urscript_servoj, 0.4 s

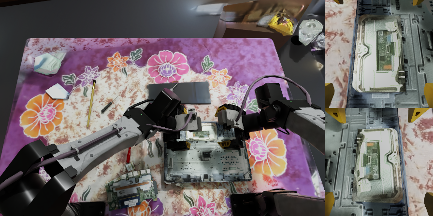R joints 0 91 48 -46 -44 -86, 251 -195 66, 3 70 -71, 100 -5 -1, 94. L joints -46 111 69 -15 30 35, 255 -78 59, -4 -69 -72, -100 3 2, 94. Camera 112 15 672, 35 -2 -94, -5 -100 0
servoj([-0.0063, 1.5798, 0.8392, -0.8044, -0.7739, -1.5094]) # right
rq_move(0) # right
servoj([-0.8114, 1.9371, 1.2020, -0.2554, 0.5304, 0.6152]) # left
rq_move(0) # left

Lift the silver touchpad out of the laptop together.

servoj([0.0128, 1.5813, 0.8276, -0.7759, -0.7737, -1.4813]) # right
servoj([-0.8205, 1.9508, 1.2173, -0.2493, 0.5270, 0.6069]) # left
